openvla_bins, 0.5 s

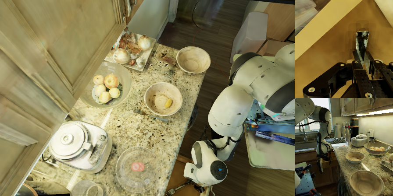R 232 446 1012, -11 49 86, 44 80 -40, 15. Camera 961, 0 -46 -89

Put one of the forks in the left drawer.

128 129 130 128 128 128 0
